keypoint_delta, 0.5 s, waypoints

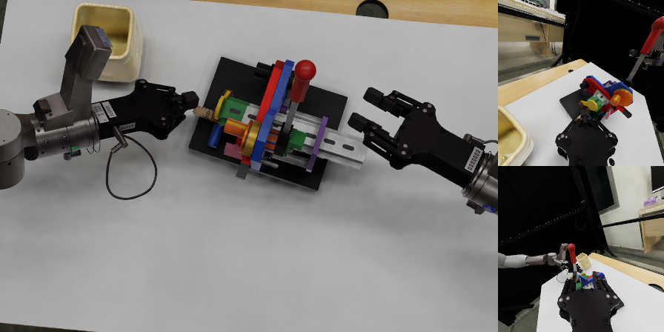R 137 859 244, -86 2 52, 48 42 77, 39. L -77 998 298, 88 35 32, 44 -38 -81, 0. Camera 1087, 0 98 20, 100 0 0

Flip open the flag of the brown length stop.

R543494486506552515527558508 L516503496503495497503495497
